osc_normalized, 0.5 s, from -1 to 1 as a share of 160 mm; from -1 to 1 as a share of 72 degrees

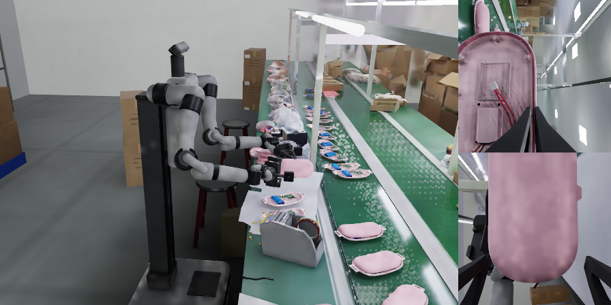R 498 -39 136, 44 89 -13, -1 -14 -99, 89. L 563 -2 176, 57 -82 4, 0 5 100, 4. Base. Camera 478 -1765 842, -12 93 -34, 99 12 0

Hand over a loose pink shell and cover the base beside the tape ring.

[0.046, 0.070, -0.006, 0.002, -0.001, -0.001, -0.09, 0.002, 0.004, -0.010, 0.005, 0.003, 0.002, 1.00, 0.000, 0.000, 0.000]
